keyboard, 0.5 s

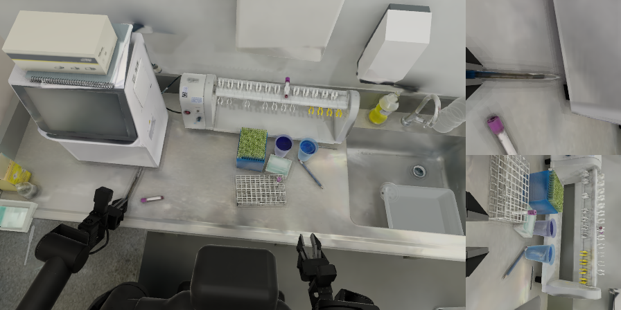R 247 1044 173, -7 27 96, 100 0 7, 29. L -384 1138 313, 19 73 66, 95 4 -32, 9. Camera 1159, 1 91 41, 100 -1 0

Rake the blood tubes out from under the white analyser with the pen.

L> d7 r1 w19 k1 j1 x9
